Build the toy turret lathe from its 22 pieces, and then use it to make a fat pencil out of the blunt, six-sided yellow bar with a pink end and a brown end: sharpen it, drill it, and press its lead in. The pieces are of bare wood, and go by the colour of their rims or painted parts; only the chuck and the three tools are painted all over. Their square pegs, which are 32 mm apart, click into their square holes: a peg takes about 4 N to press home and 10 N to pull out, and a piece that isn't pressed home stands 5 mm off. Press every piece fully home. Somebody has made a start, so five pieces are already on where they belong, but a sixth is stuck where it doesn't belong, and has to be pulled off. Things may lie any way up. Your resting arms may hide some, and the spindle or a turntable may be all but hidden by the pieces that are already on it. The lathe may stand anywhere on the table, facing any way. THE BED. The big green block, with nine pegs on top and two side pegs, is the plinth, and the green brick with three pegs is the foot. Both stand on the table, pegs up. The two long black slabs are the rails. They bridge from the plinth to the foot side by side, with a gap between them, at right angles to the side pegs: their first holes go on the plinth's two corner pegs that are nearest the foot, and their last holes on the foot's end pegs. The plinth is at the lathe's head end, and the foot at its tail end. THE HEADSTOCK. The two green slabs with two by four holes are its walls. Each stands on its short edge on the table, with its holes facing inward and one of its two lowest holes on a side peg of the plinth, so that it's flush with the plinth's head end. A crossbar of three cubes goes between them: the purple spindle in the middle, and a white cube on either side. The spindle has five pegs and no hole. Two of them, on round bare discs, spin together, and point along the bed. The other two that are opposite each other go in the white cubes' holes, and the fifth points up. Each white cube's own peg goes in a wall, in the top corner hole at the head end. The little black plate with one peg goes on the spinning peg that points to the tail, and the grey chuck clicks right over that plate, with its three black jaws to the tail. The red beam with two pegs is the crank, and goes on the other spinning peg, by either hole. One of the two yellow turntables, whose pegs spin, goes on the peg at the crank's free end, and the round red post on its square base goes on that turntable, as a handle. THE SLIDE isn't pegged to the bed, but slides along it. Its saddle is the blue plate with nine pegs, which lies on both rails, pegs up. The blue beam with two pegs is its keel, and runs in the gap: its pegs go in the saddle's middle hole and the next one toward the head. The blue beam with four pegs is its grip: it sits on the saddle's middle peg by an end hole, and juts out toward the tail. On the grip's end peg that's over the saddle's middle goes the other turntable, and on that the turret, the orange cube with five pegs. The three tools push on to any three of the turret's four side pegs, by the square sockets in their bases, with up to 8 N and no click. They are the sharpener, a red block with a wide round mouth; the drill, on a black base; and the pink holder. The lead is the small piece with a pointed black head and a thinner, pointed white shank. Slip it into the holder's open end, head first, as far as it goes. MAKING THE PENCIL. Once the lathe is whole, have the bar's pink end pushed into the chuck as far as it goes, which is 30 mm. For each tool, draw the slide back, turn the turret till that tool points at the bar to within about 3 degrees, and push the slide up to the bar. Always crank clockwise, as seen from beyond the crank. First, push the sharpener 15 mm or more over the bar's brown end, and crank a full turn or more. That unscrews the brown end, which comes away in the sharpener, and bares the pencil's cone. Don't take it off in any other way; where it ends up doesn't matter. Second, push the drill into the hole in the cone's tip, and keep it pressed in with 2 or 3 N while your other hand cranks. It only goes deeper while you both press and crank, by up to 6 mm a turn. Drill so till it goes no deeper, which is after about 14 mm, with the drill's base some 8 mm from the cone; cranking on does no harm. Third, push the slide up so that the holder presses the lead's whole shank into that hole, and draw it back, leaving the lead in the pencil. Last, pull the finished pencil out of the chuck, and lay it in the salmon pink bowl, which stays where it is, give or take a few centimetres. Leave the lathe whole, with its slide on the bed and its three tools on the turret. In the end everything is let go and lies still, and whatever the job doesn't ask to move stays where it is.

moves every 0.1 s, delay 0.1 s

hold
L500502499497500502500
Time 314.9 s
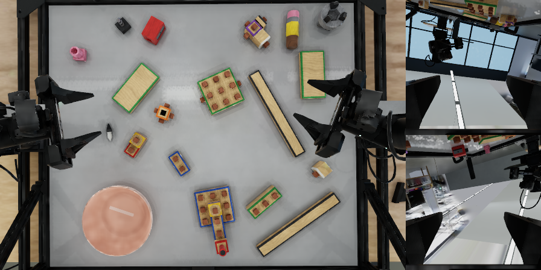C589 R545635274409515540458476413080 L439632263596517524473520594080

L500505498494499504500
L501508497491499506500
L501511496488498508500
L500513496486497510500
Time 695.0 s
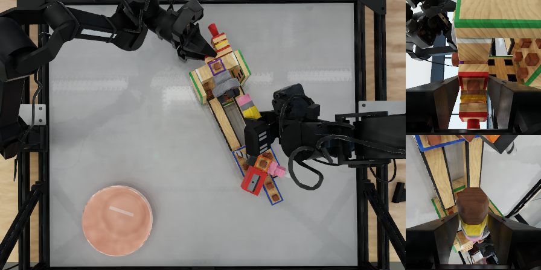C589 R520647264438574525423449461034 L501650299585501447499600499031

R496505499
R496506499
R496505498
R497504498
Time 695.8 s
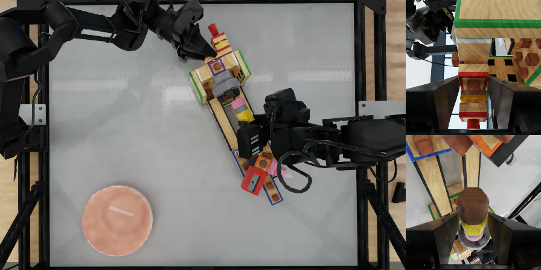C589 R518650263438574525423449461034 L501650299585501447499600499031

R497503499
R497504499
R497504498
R497504498
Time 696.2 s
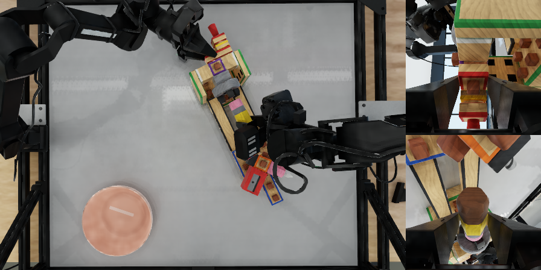C589 R517651262438575525423449461034 L501650299585501447499600499031

R497503499
R498503499
R499502500
hold
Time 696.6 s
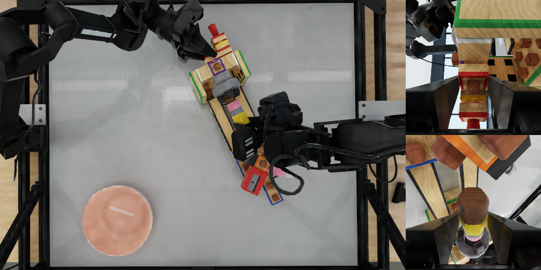C589 R516652262438574525423449461034 L501650299585501447499600499031

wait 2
R500501502
R500501503500501501490
R500501504
R499501504500502501490
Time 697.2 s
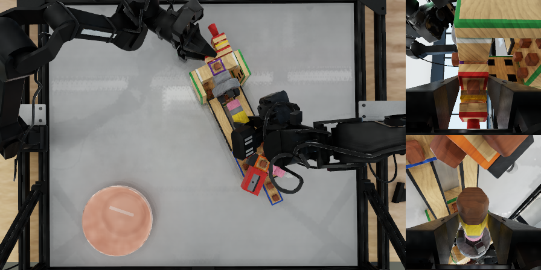C589 R515653262438574526423449462034 L501650299585501447499600499031

R498500504
R498500504
R499500503
R499500502
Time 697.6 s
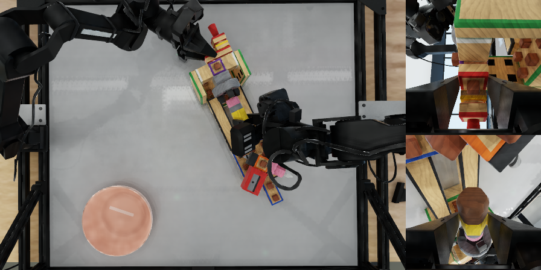C589 R515653264438574527423448463034 L501650299585501447499600499031

R499500502
R499500502
R498500503
hold
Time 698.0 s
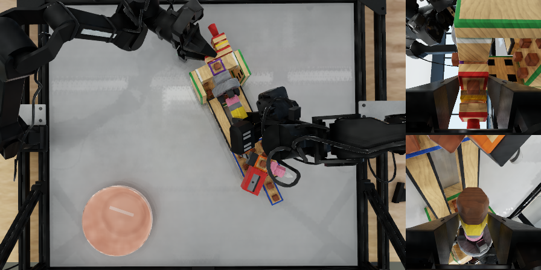C589 R514653265438574527423448463034 L501650299585501447499600499031

hold
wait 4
R500500501
R499499503
R498500504
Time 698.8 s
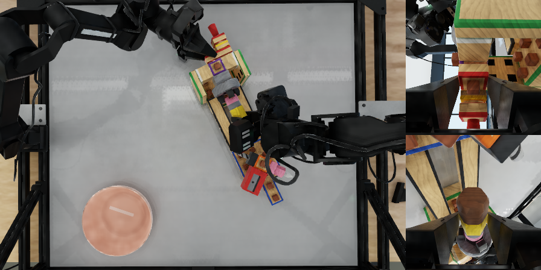C589 R514653265438574527423448463034 L501650299585501447499600499031

R498500504
R498500505
R498500505
R498500505
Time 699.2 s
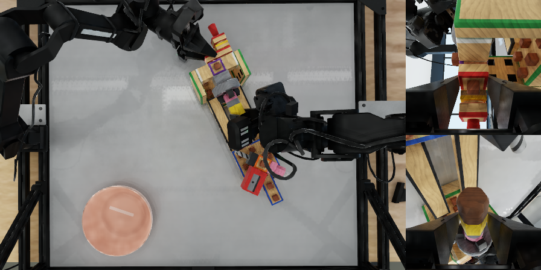C589 R513653267438574527423448463034 L501650299585501447499600499031

R498500504
R499501504
R498500505
R498500505
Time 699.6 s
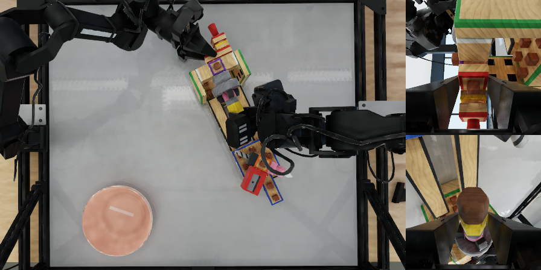C589 R513653268438574525423448463034 L501650299585501447499600499031

R499500506
R498500506
R498500506
R499499506
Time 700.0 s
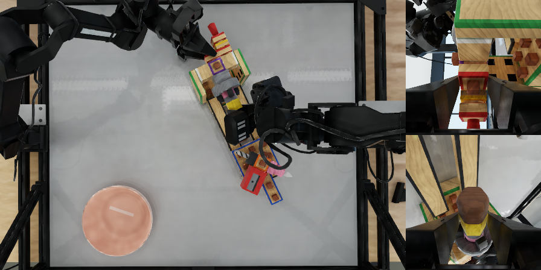C589 R512653270438574526423448463034 L501650299585501447499600499031

R499499505
R499499506501501500490
R499499506
R499499504
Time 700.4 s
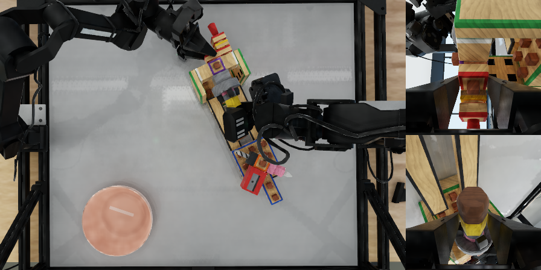C589 R511653271438574525423448463034 L501650299585501447499600499031

R499499504
R500499504
R500499504
R500499504
R500499504
R500499504
R500499504
R500499504
R500500500500500500515 L500500502500499500515
R500502496499498500515 L500501504499498501515
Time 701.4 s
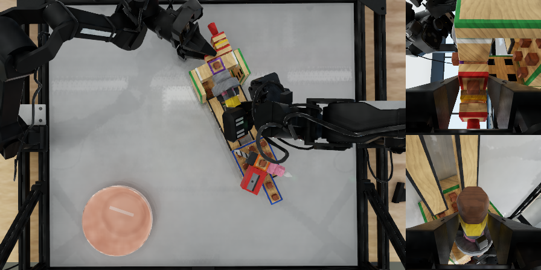C589 R511653271438574525423448463034 L501650299585501448499600499031

R504497495499499500513 L495501506500499501513
R508493494 L490501509
R510490495 L488500509
R510489497 L488499508
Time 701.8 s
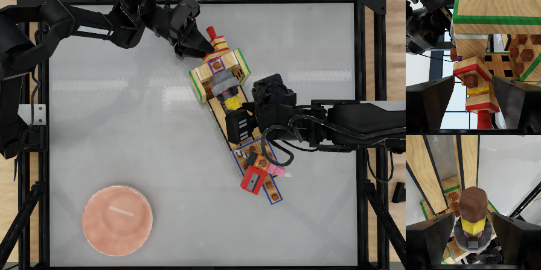C589 R513651269438574524423448462047 L499651302586502449497600499045

R509492494500498497500 L488499508
R507494492500496494500 L487499508
R506494491500495494500 L486500509
R505494494501496495500 L489500507
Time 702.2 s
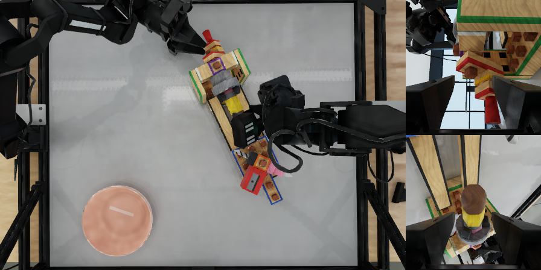C589 R516647267441578522422453459047 L494651305586502449497600499045

R504497493501495494490 L489499508
R503498491500494493490 L488499508
R503499491500493492494 L486499509
R503499493500494493500 L489499507
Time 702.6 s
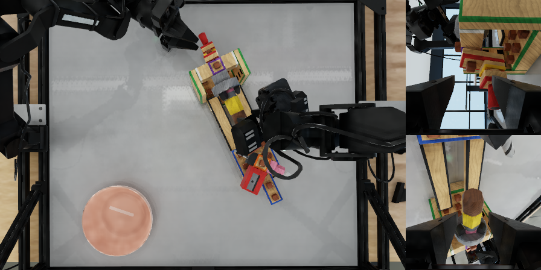C589 R518646264447583518421460453039 L489651308586502449497600499045

R503498491500492491491 L494501505499496503500
R505498487500489489491 L497501504498493507500
R504498490500491491494 L499501503499494506500
R504499490501490492493 L499502504499494506495
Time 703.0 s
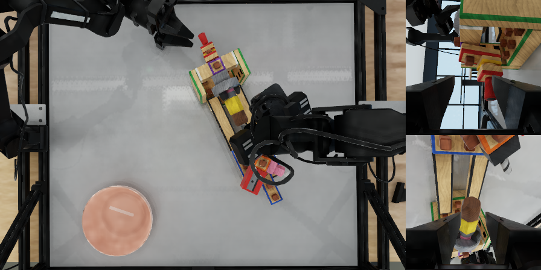C589 R519645259456589512424470442030 L488652309589507454491600497045

R505498489501488491493 L498502503499493508495
R504498491500490493500 L498501503499494506500
R504498490500489493500 L498501503500494506500
R505497488501487491500 L498501504499493508500
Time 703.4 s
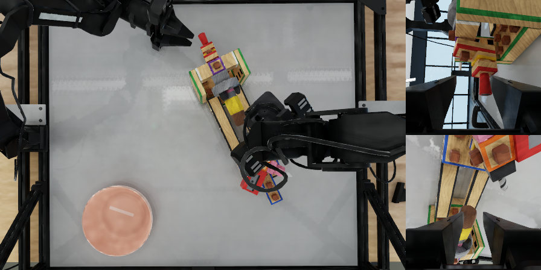C589 R521644256463593507429477433024 L487652310591514461483598494040

R504498490501490493500 L499501503499494506500
R503498491501491492500 L498502503499494506500
R504497489501489490500 L498501504499493507500
R503497491500491492500 L498501503499494506500
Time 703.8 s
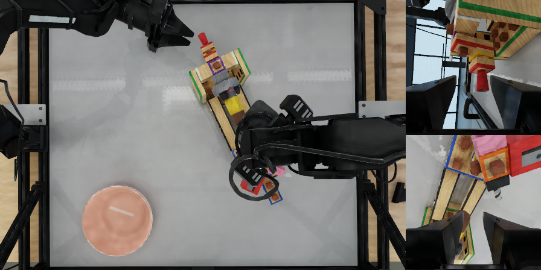C589 R522643251474597504439487422024 L487653311592523469472596490040

R505499491500493492500 L499501503499494505500
R502497490500494492500 L499501502499495505500
R504496489501492491500 L498501504499495506500
R503497492501494494500 L498501502500496504500
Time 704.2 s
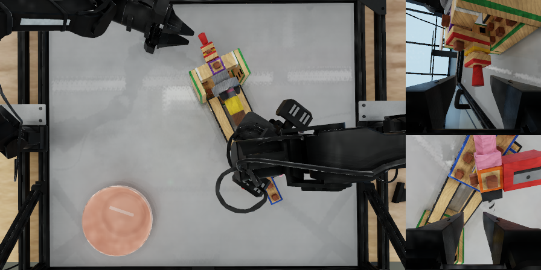C589 R524642247485599502446494416024 L486654312592530475466593487040

R502498493500496496500 L499501502500496503500
R503498493499496496500 L499500502500497503500
R503498493499496496500 L499500503499497503500
R503498493499497497500 L499500502499497503500
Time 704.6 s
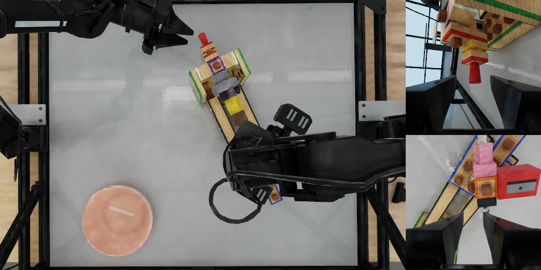C589 R525641244491600500451496413024 L486654312592534480462591485040

R502498494499498498500 L499500502500498502500
R502498494499498498500 L499500502500498502500
R502498495500498498500 L499500502
R502499496500497497500 L500499502500498501500
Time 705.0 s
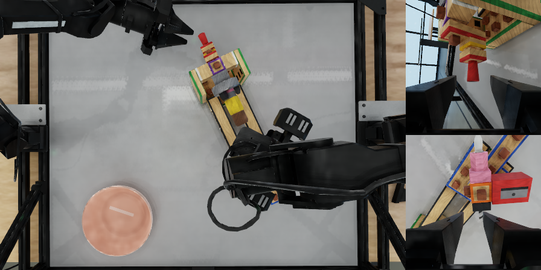C589 R526640242494600500453497412024 L486654312591537482460590484040

R501499497 L499499501500498501500
R501500496499498498500 L499500501500498502500
R502501497 L499500502500498503500
R502502496500498499500 L499500503500497503500
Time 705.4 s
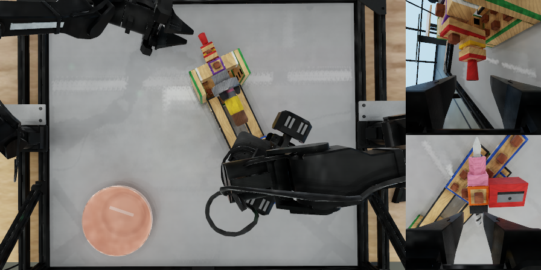C589 R526640241496600499456497410024 L485655312590539483458589482040

R502503497500498498500 L499500502500497502500
R502502496 L499499502499497502500
R502502496499499498500 L498500502499498502500
R503502496500499498500 L499500502500498502500
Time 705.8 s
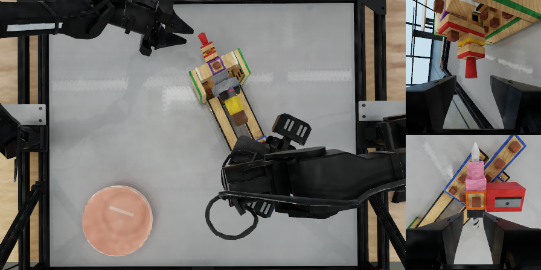C589 R527641239498600498458498409024 L485655313590542486456587479040

R502502496500498498500 L499500502500497502500
R501501498 L500499502
hold
hold
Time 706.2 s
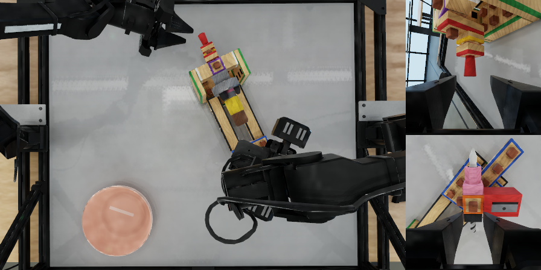C589 R528641238500600498459498409024 L485655313589544488455586478040

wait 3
R500502500 L504501501
R500504500 L508502500
R501504501 L509503500
R500503501 L508502500
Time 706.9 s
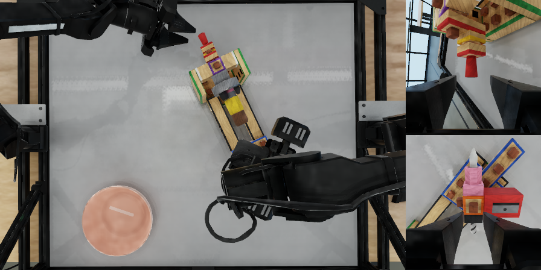C589 R528642238500600498459499409024 L487656313589544488455587479040

R500503500 L508503500
R500503500 L508502500
L505502501
R500502500 L504502501
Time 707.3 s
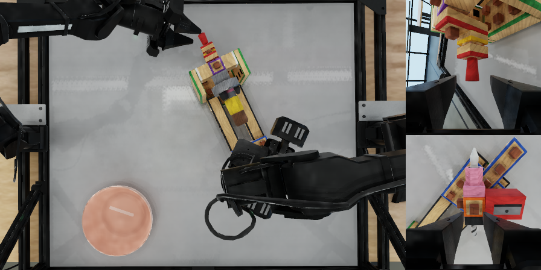C589 R528643238500600498459499409024 L490656313589544488455587479040

R500503500 L504502500
R500503500 L505501499
R500502500 L505502499
R500502500 L504502499
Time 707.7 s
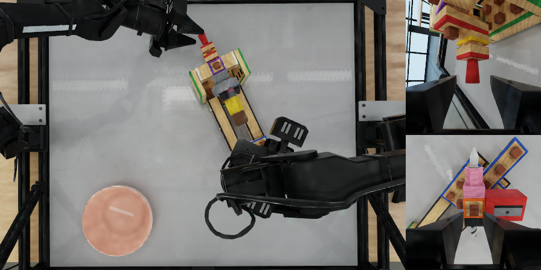C589 R528644238500600498459498409024 L492657313589544488455587479040

R500503500 L504502500
R500503500 L504501500
R500503500 L505501499
R500503500 L504502499
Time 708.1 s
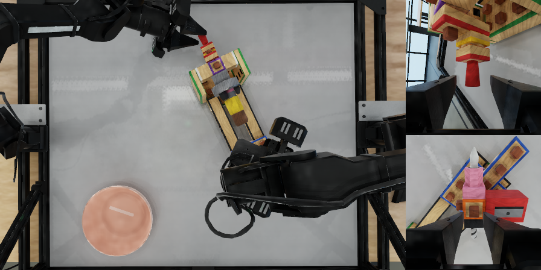C589 R528645238500600498459499409024 L493658313589544488455587479040

R500503500 L504502500
R500503500 L504502500
R501503500 L505501499
R500503500 L504501499
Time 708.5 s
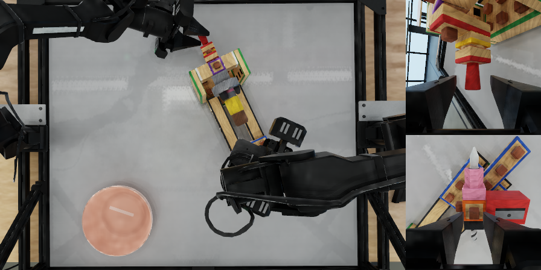C589 R528647238500600498459499409024 L495659313589544488455587479040

hold
hold
R501500500500500500475 L500501500500500500460
R501500500500500500475 L500501500500501500460
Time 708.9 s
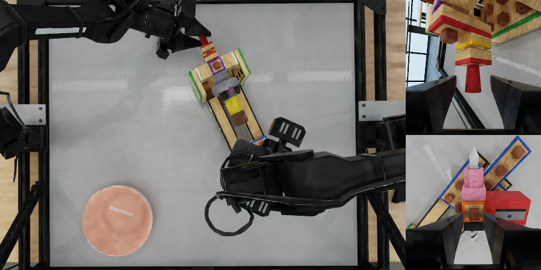C589 R528647238500600498459498409013 L495659313589544488455587479022

R500499500500500500487 L500500500500500500473
R500500500500500500487 L500500500500500500483
R500500500500500500487 L499500500500500500483
L499500500500500500483
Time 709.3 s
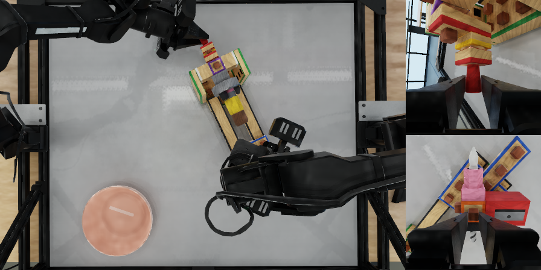C589 R528647238500600498459498409013 L495659313589544488455587479018

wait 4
R500500500499522500490
R500500500498544500490
R500500499498555500490
R500500500499554500490
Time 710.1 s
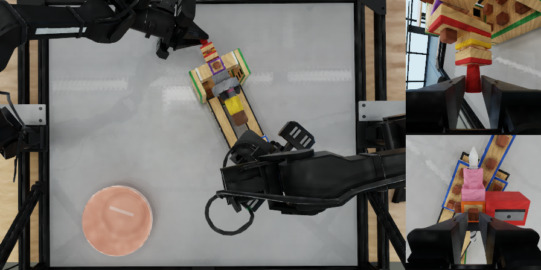C589 R528647238499600498421499438013 L495659313589544488455587479018

R500500500498554500490
R500500500498554500490
R500500500498554500490
R500500500498554499490
